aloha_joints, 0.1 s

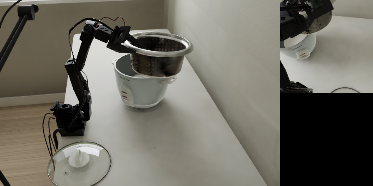R joints 4 -16 -54 93 36, 219 -7 317, 89 -8 -45, -41 -60 -69, 10. Camera 206 -766 661, 2 83 -56, 100 -2 0
[0.065, -0.271, -0.943, 1.623, 0.633, 0.09]

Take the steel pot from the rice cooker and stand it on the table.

[0.229, -0.257, -0.924, 1.627, 0.631, 0.00]
